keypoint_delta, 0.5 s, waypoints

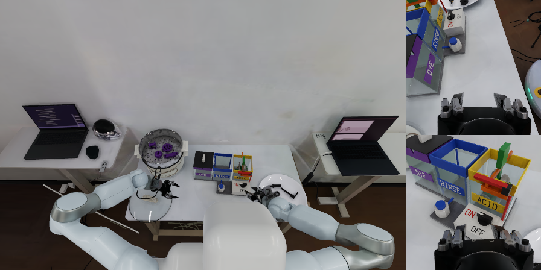R 268 1184 544, -30 70 65, 91 0 41, 49. L -162 1175 527, 58 80 14, -12 25 -96, 61. Camera 1339, -1 77 64, 100 1 0

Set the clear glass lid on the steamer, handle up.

R500500498496501496504502500 L365526535464506466481533455
